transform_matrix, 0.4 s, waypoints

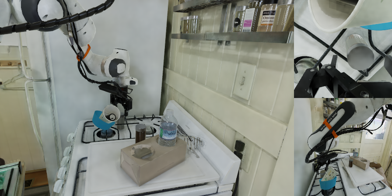R 560 347 93, 0 0 -100, -43 90 0, 78. Camera 253 -545 510, 44 84 -32, 89 -45 5
matrix: -0.905 -0.426 0.000 0.560 -0.426 0.905 0.001 0.347 -0.001 0.001 -1.000 0.093; gripper: 0.078

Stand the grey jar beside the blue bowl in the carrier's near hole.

matrix: -0.907 -0.420 0.000 0.557 -0.420 0.907 0.000 0.345 0.000 0.000 -1.000 0.089
